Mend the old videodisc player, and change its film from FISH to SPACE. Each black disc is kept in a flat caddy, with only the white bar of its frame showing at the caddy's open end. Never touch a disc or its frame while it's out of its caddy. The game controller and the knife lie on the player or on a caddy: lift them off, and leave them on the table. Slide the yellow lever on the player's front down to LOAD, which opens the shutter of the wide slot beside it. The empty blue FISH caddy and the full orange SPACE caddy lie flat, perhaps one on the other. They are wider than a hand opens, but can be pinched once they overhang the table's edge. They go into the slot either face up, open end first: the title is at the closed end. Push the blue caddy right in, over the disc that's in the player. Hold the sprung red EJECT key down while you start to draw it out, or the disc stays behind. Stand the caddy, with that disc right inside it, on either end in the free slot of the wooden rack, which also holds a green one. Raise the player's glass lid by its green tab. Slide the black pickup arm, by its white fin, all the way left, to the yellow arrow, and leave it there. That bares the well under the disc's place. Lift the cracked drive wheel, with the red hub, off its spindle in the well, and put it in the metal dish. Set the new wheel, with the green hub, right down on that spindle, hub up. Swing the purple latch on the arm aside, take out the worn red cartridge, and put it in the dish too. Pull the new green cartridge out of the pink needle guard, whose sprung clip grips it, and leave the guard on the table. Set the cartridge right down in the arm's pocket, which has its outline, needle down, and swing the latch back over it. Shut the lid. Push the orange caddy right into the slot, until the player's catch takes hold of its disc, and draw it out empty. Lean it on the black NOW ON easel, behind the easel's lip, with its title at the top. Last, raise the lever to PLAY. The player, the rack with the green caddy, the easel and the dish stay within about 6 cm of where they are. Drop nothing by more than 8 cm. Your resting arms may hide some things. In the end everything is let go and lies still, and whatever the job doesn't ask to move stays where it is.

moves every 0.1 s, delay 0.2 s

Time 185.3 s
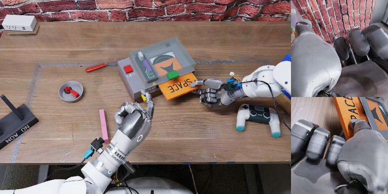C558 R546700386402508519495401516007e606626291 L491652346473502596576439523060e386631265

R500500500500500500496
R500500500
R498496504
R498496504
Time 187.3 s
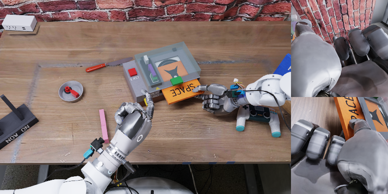C558 R547700382403507522496401514006e611627284 L491652346473502596576439523060e386631265

R501500496
R501500496
R501500496
R501500496
R501500496
R501500496
R501500496
R501500496
R500503497
R499507497
R499507495
R500506492
R502506487
R503506485
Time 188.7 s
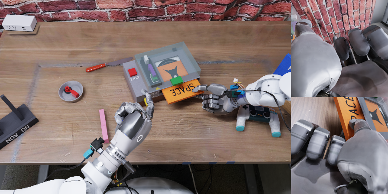C558 R547700382403507522497401514006e611627283 L491652346473502596576439523060e386631265

R503506484
R503506484
R502506487
R500506491
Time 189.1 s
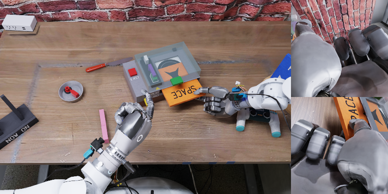C558 R548700379403506523497401514006e613626280 L491652346473502596576439523060e386631265

R499506493
R499506493
R499506493
R499506493
R499505494
R499504495
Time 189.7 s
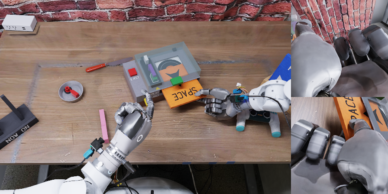C558 R548701378403507523496401514006e614626279 L491652346473502596576439523060e386631265

R499504495
R499503496
R500503497
R500503497
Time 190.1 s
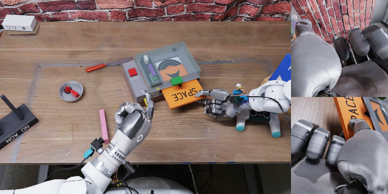C558 R548701377403507522496401514006e614626279 L491652346473502596576439523060e387632265

R500503498
R500502498
R500502498
R500502498
R500502498
R500502498
R500502498
R500502498
R501502494 L515502496500501500478
R503502489 L530503492499501500478
R505502485 L533505502499500500492
R507502485 L528505515
R509502482 L514502515
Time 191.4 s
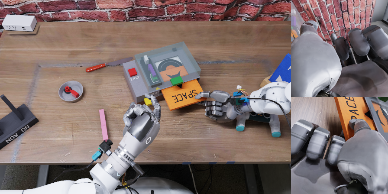C558 R549701374403506522497401515006e616625276 L500653344473503596576439523038e390636268

R510501480 L504499507
R510500480
R511499480
R511497480
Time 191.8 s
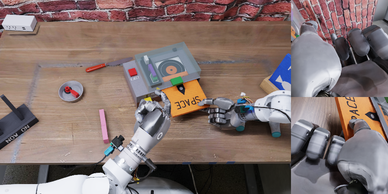C558 R551701366403507521497401516005e620623270 L503654348473502596576439523039e394640271

R511495480
R511493478
R511492476e511484476
R504477478502500503497e510479477
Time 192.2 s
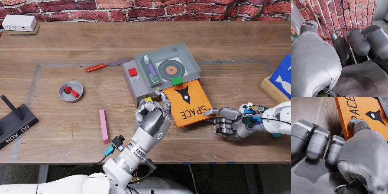C558 R556702355403508521495402517005e625617262 L503654348473502596576439523039e395640271

R498463482502500506497
R491449490502501510497
R486444493502501512497
R476446503501503516497
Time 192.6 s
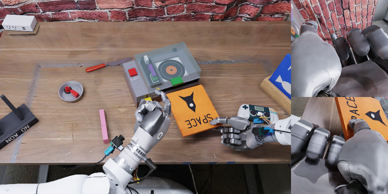C558 R556691345402501522503402518005e628609255 L503654348473502596576439523039e395640271

R469448511500505520497
R460461522497507522497e490553495
R456476530493509523497e481574500
R454479535492509524497
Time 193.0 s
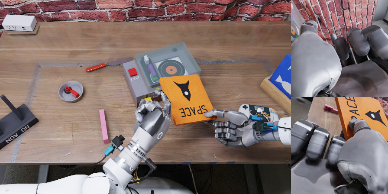C558 R543676346406478528528406521005e626612252 L503654348473502596576439523039e395640271

R455481537491507522497
R451485528489504522497
R450485523488502521497
R457486517490501518497
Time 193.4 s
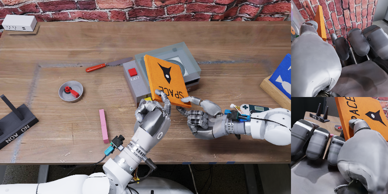C558 R523670356421454541559425530005e617635256 L503654348473502596576439523039e395640271

R463486514492500515497
R481491511495501508497
R495495508
R503497508
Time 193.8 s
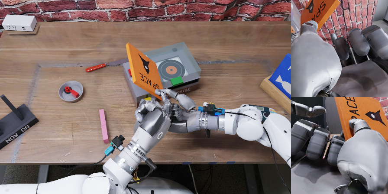C558 R508666360431444546572443540005e609644262 L503654348473502596576439523039e395640271

R503495507
R503495507
R503495507
R502496505
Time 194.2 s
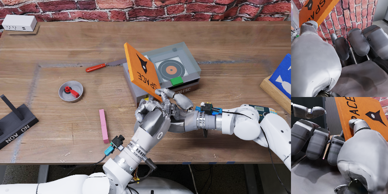C558 R508666360431445547572443539005e608645263 L503654348473502596576439523039e395640271

R502497504
R502497503
R501498501
hold
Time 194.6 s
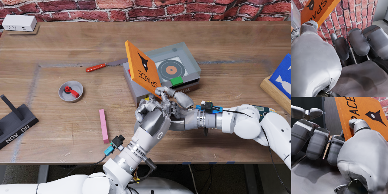C558 R509665361432445547573443538005e608644263 L503654348473502596576439523039e395640271

hold
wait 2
L497497509500503499500
L494494519499505499500
L490493527500504500500
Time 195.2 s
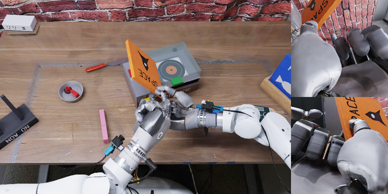C558 R509665361432444547573443538005e608644263 L503654349475504597576439522039e394639272

L491494527
L492498524
L494499520
L496499511
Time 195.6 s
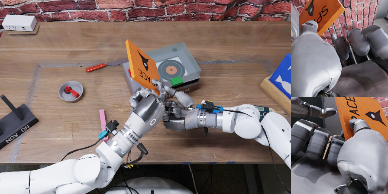C558 R509665361432444547573443538005e608644263 L500653359478504598576438520039e392635274

L499498504
hold
hold
hold
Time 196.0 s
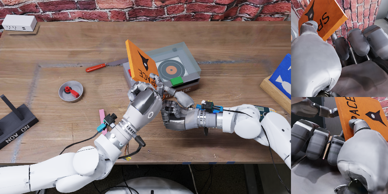C558 R509665361432444547573443538005e608644263 L499653362478504598577439519039e392634275

hold
L500500500500500499461
L500500500500500499461
L500500499500500500490
L501500499500500500495
L501500499500500500495
